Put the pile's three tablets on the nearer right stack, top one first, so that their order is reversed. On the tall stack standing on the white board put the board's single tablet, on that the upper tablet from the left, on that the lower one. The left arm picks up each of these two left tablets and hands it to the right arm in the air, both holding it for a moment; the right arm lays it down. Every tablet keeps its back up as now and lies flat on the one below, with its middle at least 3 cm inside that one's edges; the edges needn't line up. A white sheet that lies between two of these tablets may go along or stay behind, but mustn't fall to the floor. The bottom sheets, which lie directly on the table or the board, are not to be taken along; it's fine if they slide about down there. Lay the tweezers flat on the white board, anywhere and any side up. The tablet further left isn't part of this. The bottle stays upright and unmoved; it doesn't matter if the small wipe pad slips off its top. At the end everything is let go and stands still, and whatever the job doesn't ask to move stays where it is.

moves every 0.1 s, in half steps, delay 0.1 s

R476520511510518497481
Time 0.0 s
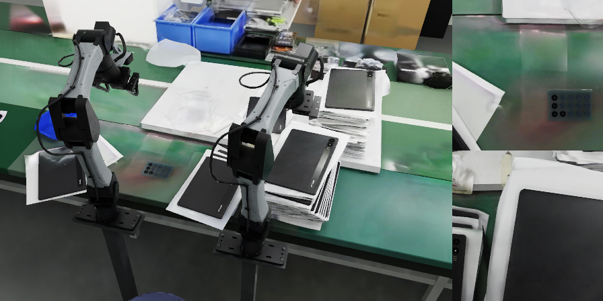C540 R548675502514588546596500471098 L415677536513590542596499473098

R451540519521534492481
R413560523524534496472
R403552526530532496481
R410552534532526498472
R413564538529520500481
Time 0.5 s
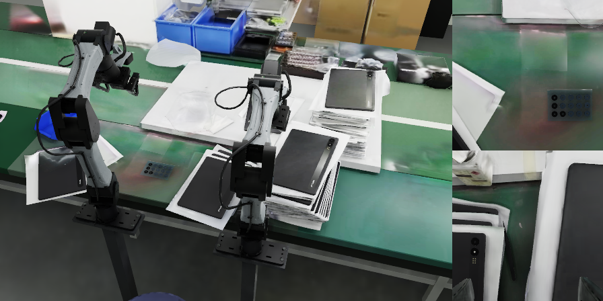C540 R530689503517585549594500466058 L415677536513590542596499473098

R435576536527516501482
R454580535527514501491
R487588530527514499491
R508592531529512499500
R524622506512512499494
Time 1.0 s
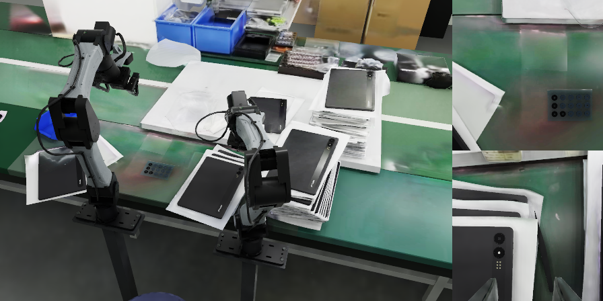C540 R517713505519583553593501464032 L415677536513590542596499473098

R526648483498510499500
R520598490498506499500
R510540506
R501480529515502500500
R499466527516502500500
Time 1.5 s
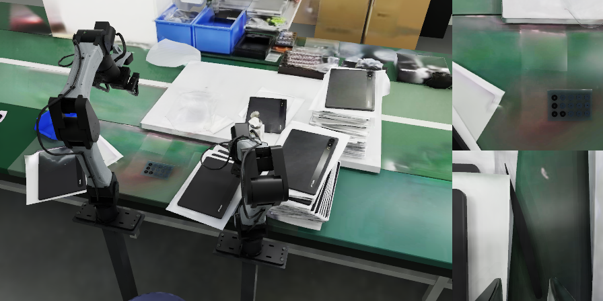C540 R521736500522585547592498460028 L415677536513590542596499473098

R501472518512502499500
R502472516510502499500
R504474515510502499500
R504476514508502500500
R502476514508502500500
R502476514508502500500
R502476514508502500500
R502476514508502500500
R502476514508502500500
R502476514508502500500
R501480512508502498500
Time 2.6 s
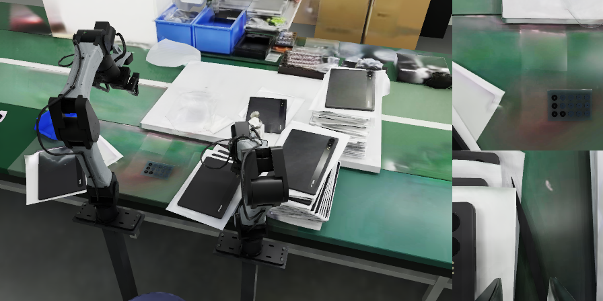C540 R521734502522584550592500460028 L415677536513590542596499473098

R502486508
R503494503
R504496501
R502496501
R502496501
R502496501
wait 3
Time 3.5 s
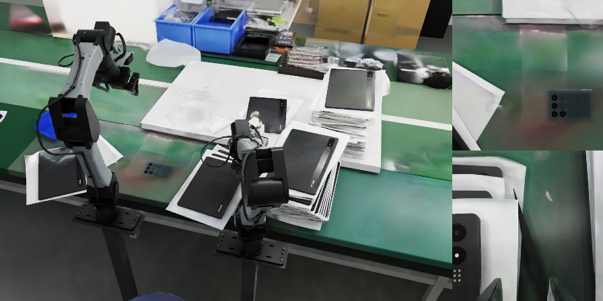C540 R521732503523582552591501459028 L415677536513590542596499473098

hold
hold
hold
R504530507
R509558516
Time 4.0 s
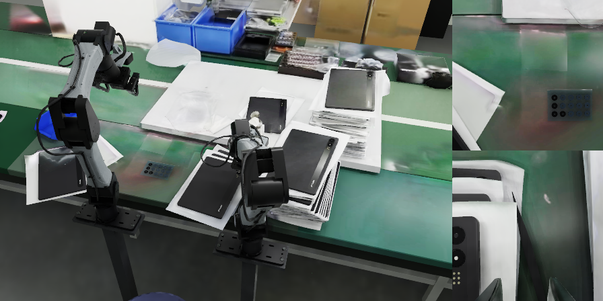C540 R522732503523582552591501459028 L415677536513590542596499473098

R508558514
R511574510
R509572516
R507576517
R504572514499494502500
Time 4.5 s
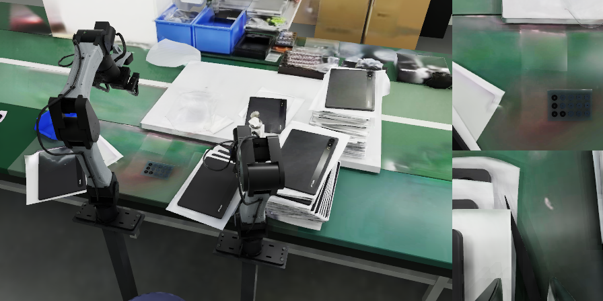C540 R524742507525582551590500457028 L415677536513590542596499473098

R499554513503494503500
R499544511503494503500
R497542497499494502500
R496542486495494503500
R497536480492494502490
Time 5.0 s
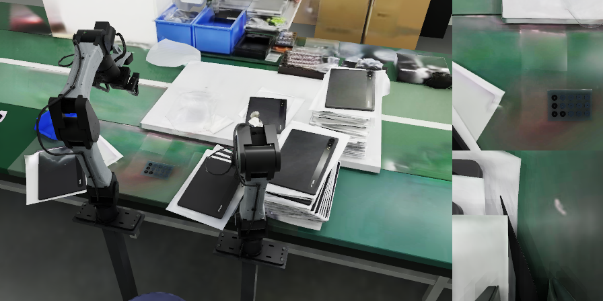C540 R524749510524581553590501457028 L415677536513590542596499473098

R498536476488494503490
R497538472486494502490
R494538471486494504494
R494540471486494504492
R496540468486494502495
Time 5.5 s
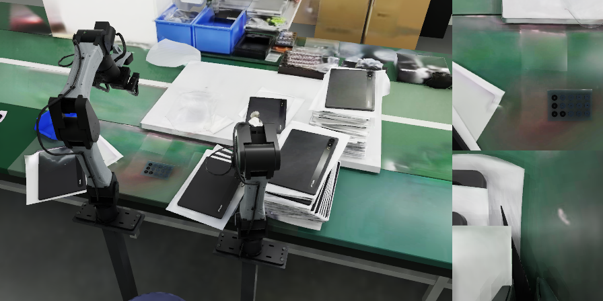C540 R525749511524580555590502457012 L415677536513590542596499473098

R495540466484496502489
R495540466484496502490
R495540466484496502491
R497540466484496502491
R497540466484496502491
R494518462484496502491
R492494461486496502491
R491474459486496502491
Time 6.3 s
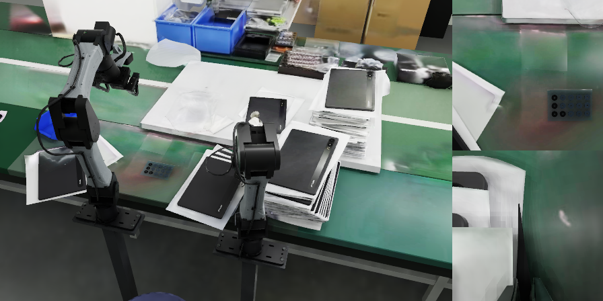C540 R525749511524580555590502457009 L415677536513590542596499473098

R492454469492496502491
R492470479492496502491
R492494479490498503491
R494518477486498502491
R494520479488498501491
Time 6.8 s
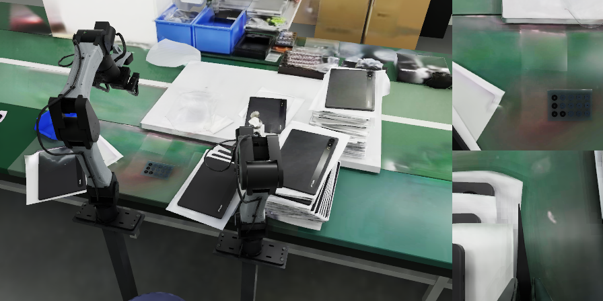C540 R524741508524580555591502458009 L415677536513590542596499473098

R494516487492498502491
R495514491494498502491
R494512491494498502491
R494512491494498502491
R494512491494498502491
R496512493
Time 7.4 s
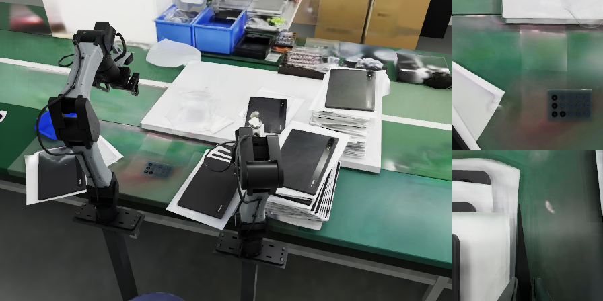C540 R524741507524581553591501458009 L415677536513590542596499473098

R496512493
R496510493
R496510493
R497510495
R497510495
R497510495
R497510495
R497510495
R497510495
R497510495
R497508495
R497506497
R497504497
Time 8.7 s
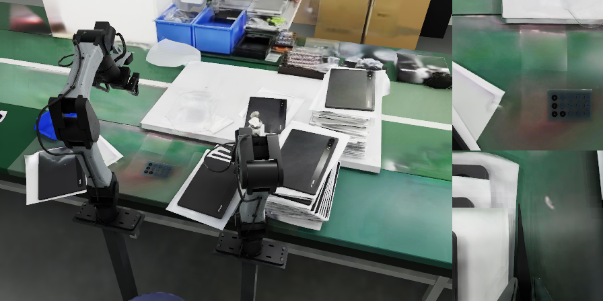C540 R524742507523582552591501458009 L415677536513590542596499473098

R497504497
R497504497
R497504497
R499504496
R499504496
R499504498
R499504498
R501504498
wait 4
R481480493492520500491 L540494556506494478495
R463458487484542502491 L577488610513486455495
R444440517484550502491 L604490640511484441491
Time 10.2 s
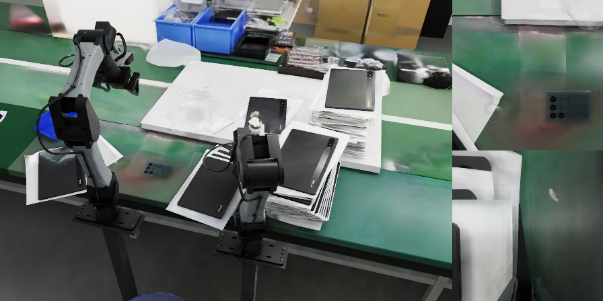C540 R521742506523584549590501457009 L416678539516589542596496474095

R447436543488554501491 L613486644512484437494
R459454548485554498491 L615480629510486437491
R467466546482552496491 L619476619508488438494
R467466554482550494491 L623480612504492439491
R465462561484548494491 L626486609500494438494
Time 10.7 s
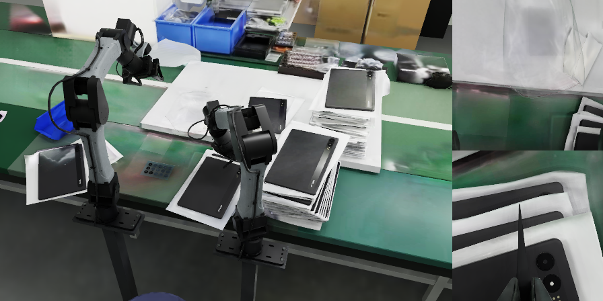C540 R506731521530588536577501436009 L436683563539581544592465482081

R466468575487542497491 L630494600496496439492
R472474582487536499491 L633494593494498438495
R495488582489530499491 L636498582489500437491
R514500583490526501491 L639498577487502437494
R538518571489518499491 L642504566483506438491
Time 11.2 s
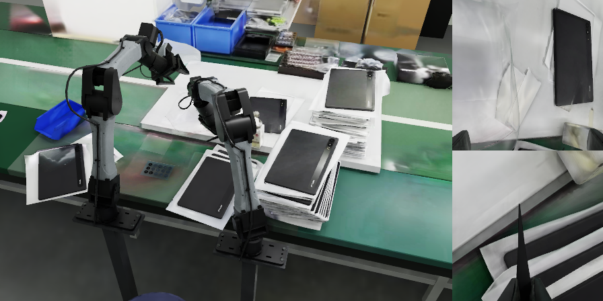C540 R496725544533590529562502422009 L460690581562568538576436490068

R553530567489512497491 L644508557480508439494
R553554542488508495491 L641520539477514444491
R545572527490504494491 L640528527473518447494
R529556507491500496491 L631538509474524455492
R517536502495498497491 L623546494473528462495
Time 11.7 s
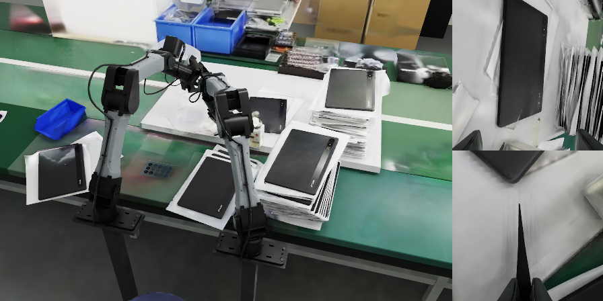C540 R504732556535591523554501416009 L486702589582553523554416501054

R508508498 L603554468479538475500
R508492498499498496491 L588560450485548483500
R507490496 L576556451494548487500
R507492496 L570554452499546490500
R509490495 L545532465500532492500
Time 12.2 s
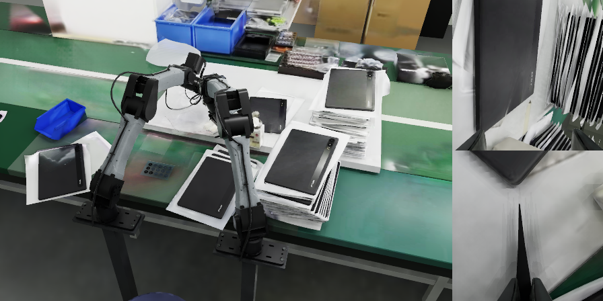C540 R504734557534591524555501416009 L505718584589545498545411502051

R509490495 L522512475500520494500
R509492495 L503490487502510493500
R509492495 L497476497506506492500
R509492495 L496476501504504493500
R509492495 L496476501505504495500
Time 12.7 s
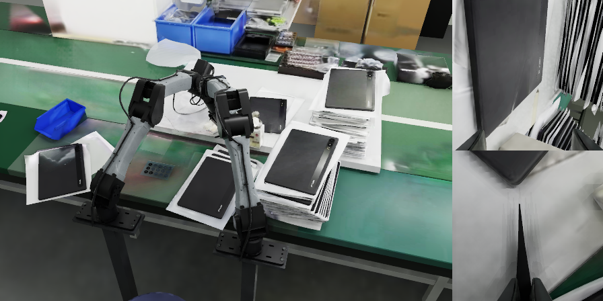C540 R504734557534591524555501416009 L510723580589544489545411499051

R509492495 L496476501505504495500
R509492495 L496476501505504495500
R509492495 L496476501504504493500
R507492496 L497476503506504492500
R508492498 L497476503504504493500
R506492498 L497478503505502495500
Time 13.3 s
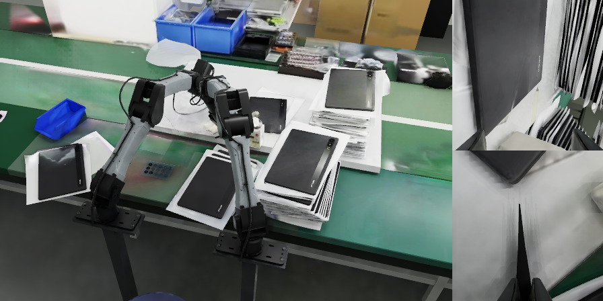C540 R504734557534591523555500417009 L510722580589544489544410499051

R506492498 L497478503505502495500
R506492500 L495478503505502495500
R506492500 L495478503505502495500
R506490500 L495478503505502495500
R506490500 L495480503505502495500
R506490500 L495478503505502495500
R506490500 L497480503505502495500
R506490500 L497480503505502495500
R506490500 L499480502
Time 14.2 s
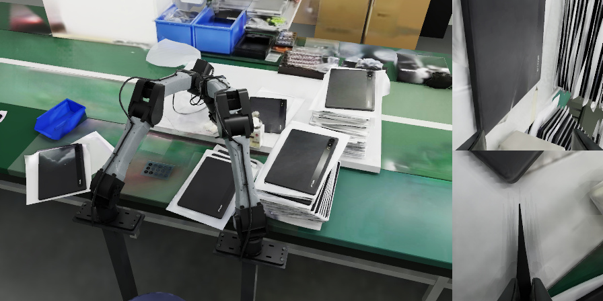C540 R504734556535591522555499417009 L510722580589544488544410498051

R506490500 L499480502
R506490500 L499482502
R506490500 L499482502
R506492500 L499482502
R504492501 L499482502
R505492503 L499482502
R502492501 L499482502
R502492501 L497484503
R502492501 L499486502
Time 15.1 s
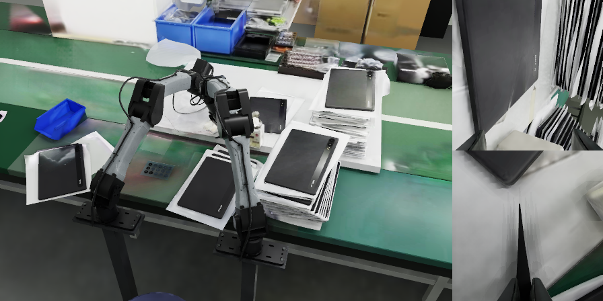C540 R505734556535591522555499417009 L510721580590542488542409498051

R502492501 L498488501
R502492501 L500488500
R502492501 L500488500
R501492502 L500488500
R501494502 L500488500
R501494502 L500488500
R501494502 L500488500
R501494502 L500488500
R501494502 L500488500
R505498505504502501491 L509478504494494493500
R508502508508504500491 L518466506488486485500
R510508506506504500491 L520474505481482484494
R511514501504504501491 L519478503477482485494
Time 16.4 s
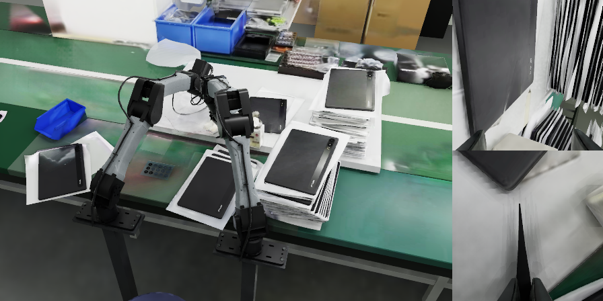C540 R506734557536590523555499416009 L510721581591540490540408502050

R507530496498502501491 L522482506479480485495
R506544492494500500491 L522490506478480487500
R502542493494500502491 L518500499477482492500
R502544491492498502491 L517506495478484494500
R500538494492498502491 L515502494484488496500
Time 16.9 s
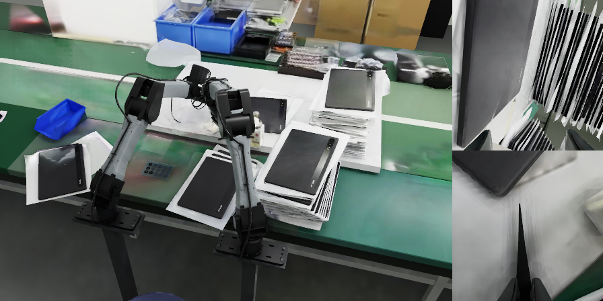C540 R507737556537590523554499416009 L511723582595532496532407520044

R498536494492498502491 L513500494489492499500
R501526504496498501491 L508504500492494502500
R507520512498498501491 L504510501492496502500
R512520515 L506510498493496504500
R515522519 L508510498495496503500
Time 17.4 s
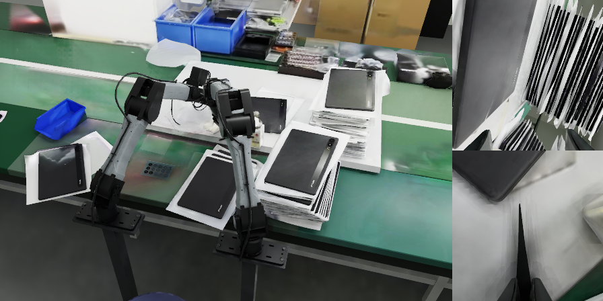C540 R509737557537590523555499416009 L512723581595530496530408523044

R513526517 L509510495495498503500
R512530515 L508510498495496503500
R512536515496498499491 L508510498495496503500
R512538513 L508510498495496503500
R512538515 L508510498495496503500
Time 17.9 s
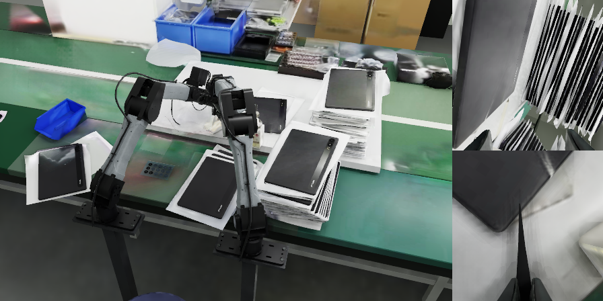C540 R512735559537590524554500416009 L512723581595530496530408523044

R512538515496500499491 L508510498495498503500
R507536512 L506510498495496503500
R504536507 L504508499
R499530502 L504508499
R497522503 L504508499
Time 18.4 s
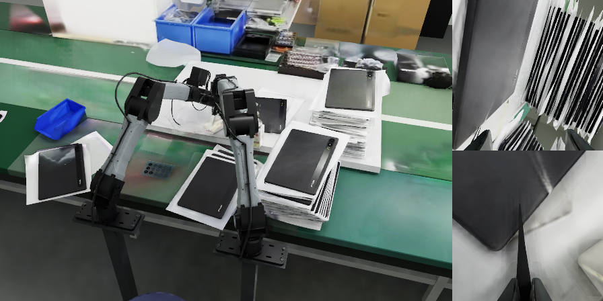C540 R515735560537590524554500416009 L512723581595531497531408524044

R496516501498500501491 L503508497
R497514503 L504508499
R496516501 L504508499
R496516501 L503508497
R496520501 L503508497
R496524501 L503508497
R496524501 L503508497
R496524501 L503508497
R496524499 L503508497
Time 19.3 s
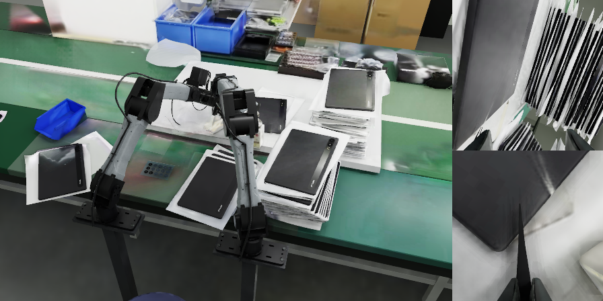C540 R515735561537590524554500416009 L512723582595531497531408524044

R496524499 L501508498
R498524499 L499506498
R498524499 L499506498
R498524499 L499506498
R497524497 L499506498
R498524499 L499506498
R496524499 L499506498
R497524497 L499506498
R497524497 L499506498
R497524497 L499506498
R497524497 L499504498
R497524497 L499504498
R497524497
R499522496
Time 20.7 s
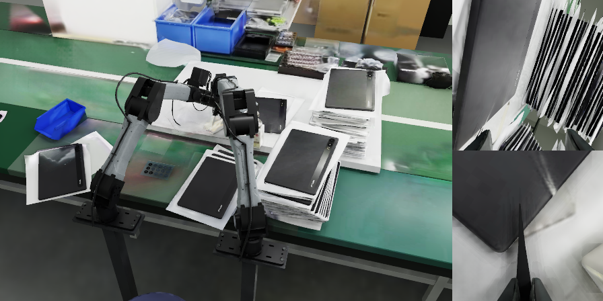C540 R515735561537589525554501416009 L512723581595532498531408525044

R499518498
R499516498
R499514498
R498514499
R499514498
R497514497
R499514498
R499512498
R499514498
R499514498
R499514496
R499514496
R496494493
R494474491498502499491
R492466492
R488458495502504501491
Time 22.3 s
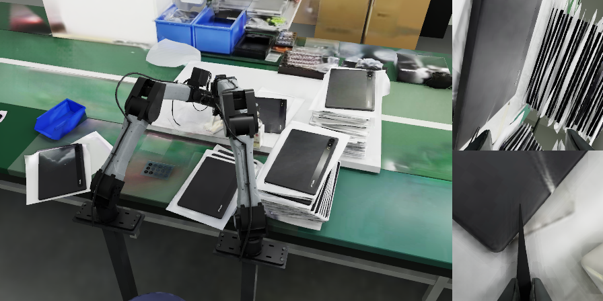C540 R515736561538590523554499416009 L512723581595532497531408525044

R476472488499502504491
R464488474496502507491
R458488474496500507491
R456488475498500509491
R465494485502500508491
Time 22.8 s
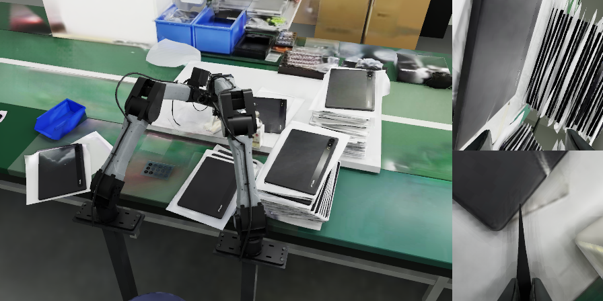C540 R511734559537590522554498416009 L512723581595532497531408525044

R472500495505500509491
R480502501506500509491
R485504504506500507491
R485508500502500508491
R485506500502500506491
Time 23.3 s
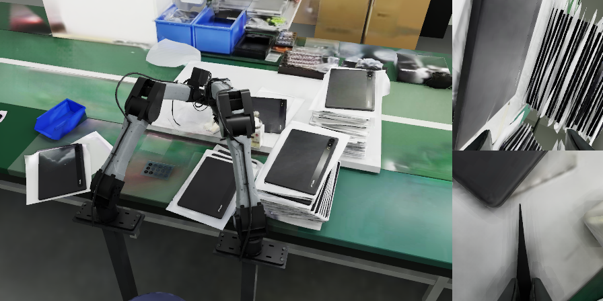C540 R509738557537591521554497416009 L512724581595532497531408525044

R488510495500500506491
R490516492497500505491
R489520490497500505491
R489520490495500505491
R489520490496500507491
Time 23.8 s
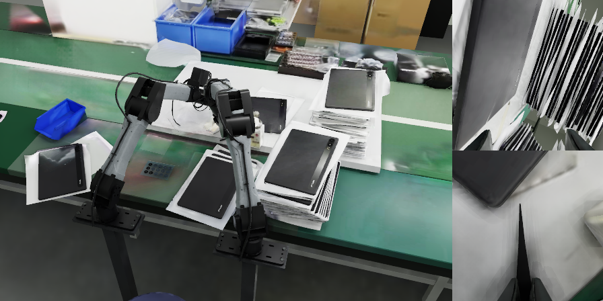C540 R509738557538590521554497416009 L512724581595532497531408525044

R489514489494500510491
R486510487494500510491
R486510487494500510491
R485510490494500510491
R487510489495500512491
R487510489495500512491
R485510490494500510491
R483510490494500510491
R485510490495500512491
R487510489495500512491
R485510490494500510491
R482510488494500510491
R485510490494500510491
R487510489494500510491
R487510489495500512491
R492498500499498511491
R498486509505498509491
R501500510500498508491
R505516511498498507491
R512514513498498507491
R517516516498498507491
R519516518497498505491
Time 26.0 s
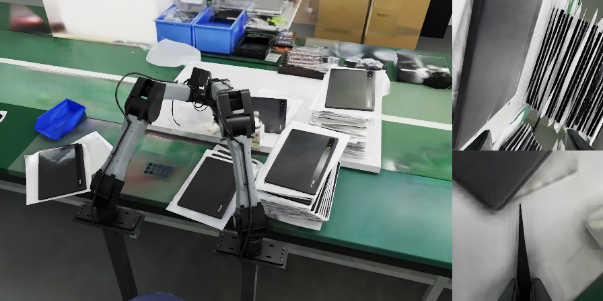C540 R510738558537590522555498416009 L512724581595532497531409525044

R519514518
R517514516
R519516516497500503491
R516516514
R516516514
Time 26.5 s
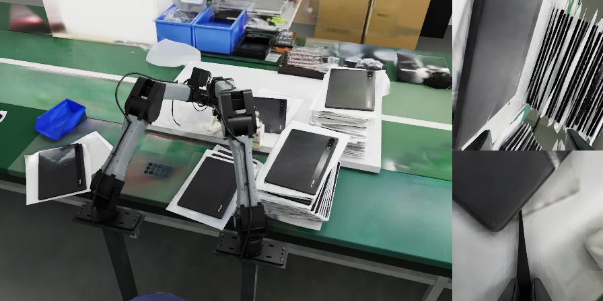C540 R512738559537591521555497417009 L512724581595532497531409525044

R513506511503504503491
R510496508505504503491
R510496508505504503491
R510498508504504501491
R513500509
R513502511
R513500511
R513500511
R513500511
R513500511
R513500511
R513500511
R511500510
R511500510
R508500508
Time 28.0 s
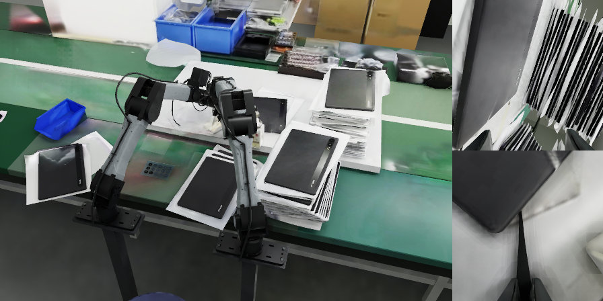C540 R513738560536591521555498416009 L512724581595532497531409525044

R503500505
R494500502
R490500501
R490500501
R490500501
R490500501
R490500501
R490500501
R492500500
R494500500
hold
R500492506506500492491 L503494503502496499500
R504484514511500487491 L506486507502492499500
R507476519518500481491 L506486509502490499500
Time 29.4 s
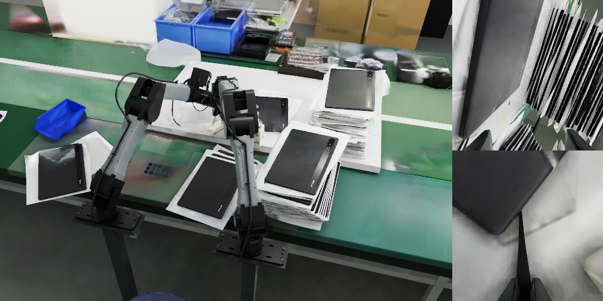C540 R515738561537590522553499415009 L512724581595532498531408525044

R512468522521502478491 L506484509502490499500
R511460520519502478491 L504482507502490499500
R511450520518502483491 L504482507502492499500
R511444518517504485491 L502482508502492499500
R508440514515502488491 L500482508502494499500
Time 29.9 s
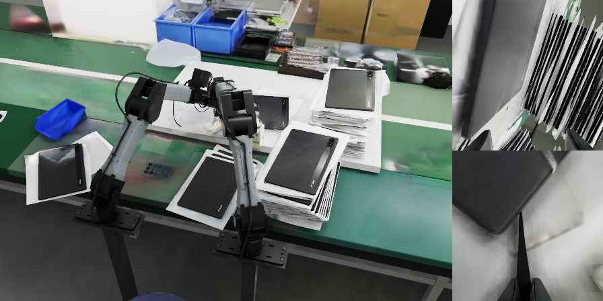C540 R516738563544586526553498416009 L514724581595532501531409527044

R505434517515502488491 L498488507
R502432516516502490491 L498494507502498499500
R504426515516502490491 L498494507
R506428513514502490491 L499492504
R505434509512502491491 L501492504
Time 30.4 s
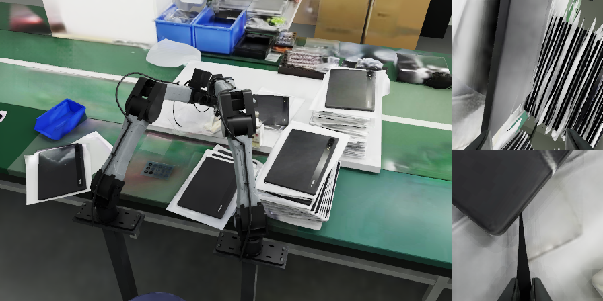C540 R516734565547583529553499415009 L514724581595532501531409528044

R505434509512502491491 L501492504
R504438507510502491491 L501492504
R504440507508502492491 L501492504
R503446505509500494491 L501492504
R502462501507500494491 L501492504
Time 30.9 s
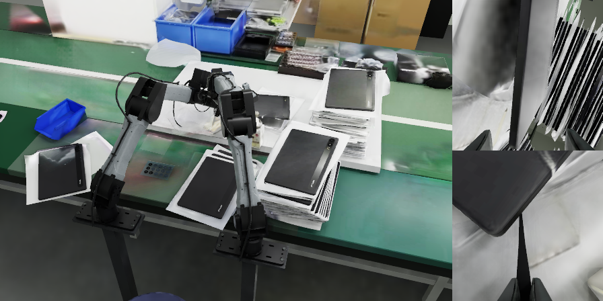C540 R517728566548582531553501415009 L514724581595532501531409528044

R499478498 L501492504
R499482498501500496491 L501492504
R499486498 L501492504
R499486498 L501492504
R499484498 L501492504
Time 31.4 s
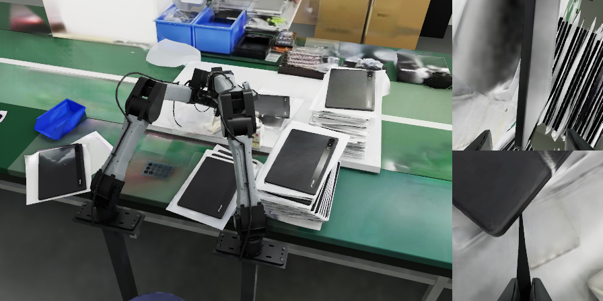C540 R517728566549582531553500415009 L514724581595532501531409528044

R498480499 L501494502
R498480499 L501494502
R499478498 L501494502
R498478499 L501494502
R498480499 L501494502
R499478498 L501494502
R499478498 L501494502
R498478501 L501494502
R498480499 L501494502
R498478499 L501494502
R498478499 L501494502
R499478498 L525506508504504493495
R499478498 L550518516505508488495
R498478501 L562530523507506488495
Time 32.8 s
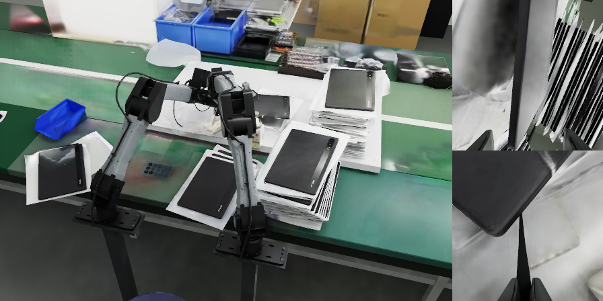C540 R517728566549582531553500415009 L515722583595531502530409528040

R499480498 L565552518506504492500
R498478499 L560564499499504498500
R498478499 L554556494498504501500
R498480501 L537516498504504499486
R498480499 L519488503507502496486
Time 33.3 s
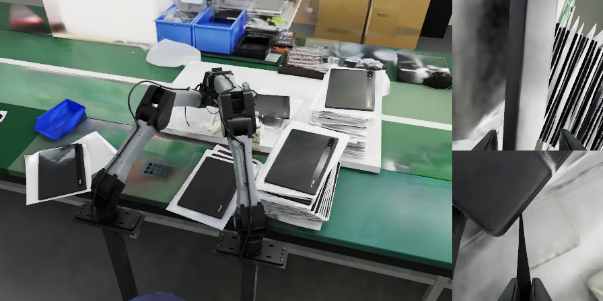C540 R517728566549582531553500415009 L526727584596529501527408527034

R499478498 L505488505508502498481
R496482499 L502488506509504495488
R495482497 L502482506511504495482
R495482497 L503478505514504492488
R493484498 L501490504507502496491
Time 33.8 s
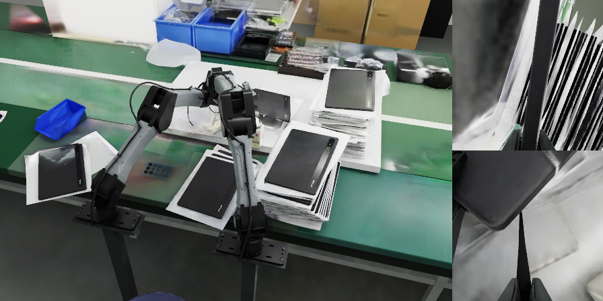C540 R517727567551580531552500415009 L528724584596527500526406522008

R493484496 L495522497491500505500
R493484496 L495530497491500505500
R493484496 L495536497489500505500
R493484496 L495542497489500505496
R493484496 L495544497489500505496
R493484496 L495544497489500505496
R492486494 L493544498489500505496
R492488494 L495544497489500505496
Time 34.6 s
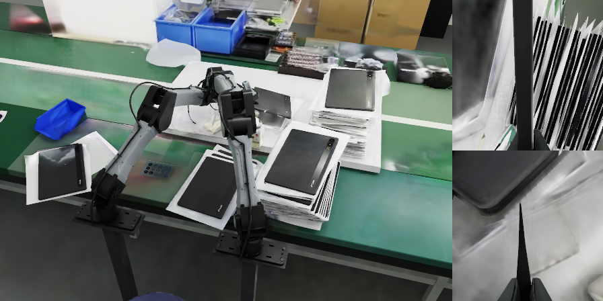C540 R517727567551580532552501415009 L528721585597525500524405519005

R493488496 L495544497489500505496
R497490495 L495544497489500505496
R497490497 L493544498489500505496
R497490495 L495544497489500505496
R497490497 L495544497489500505496
R497490495 L495542497489500505496
R498490494 L495544497489500505496
R497490495 L495544497489500505496
R497490495 L495542497489500505496
R497490495 L495544497489500505496
R497490495 L495542497489500505496
R498490494 L500500500500500500496
R499490496
R499490496
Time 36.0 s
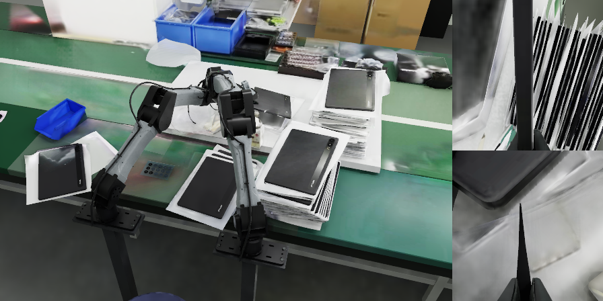C540 R517726567551580532553500415009 L528721585597525500524405519005

R499490496
R500448469490490503491
R501404442481480505491
R507358442486474508491
R513328457497472511491
R533350462499472511491
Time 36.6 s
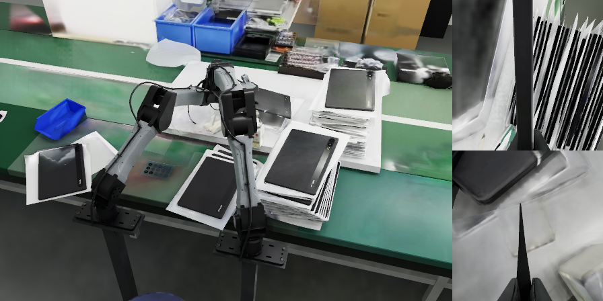C540 R516714562548582531559497419009 L528721585597525500524405519005

R557390458492472508491
R592452463489476507491
R612488476493476506491
R625506481500480506491
R631506486505480505491
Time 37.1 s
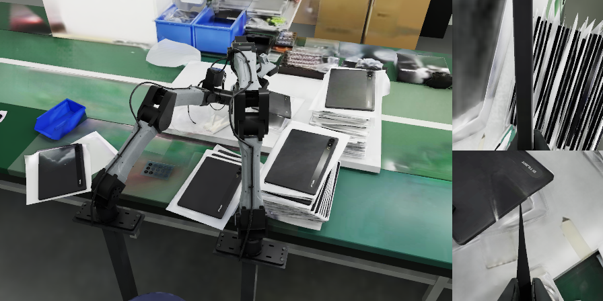C540 R533696555542584535566499425009 L528721585597525500524405519005

R620508501511482503491
R609514512515484502491
R582558530511486503491
R562600539507488502491
R537628546505488503491
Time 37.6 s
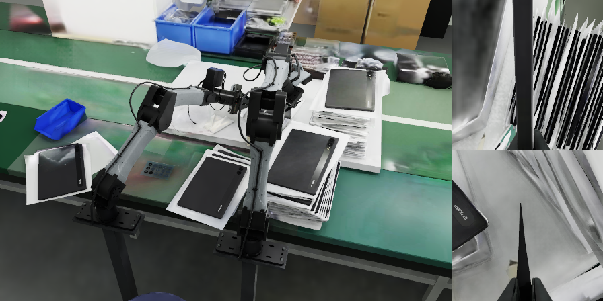C540 R559702551541584536567500425009 L528721585597525500524405519005

R526642551505488503491
R523652546502492506491
R523654539500494506491
R520628528502496506491
R513606519501496504491
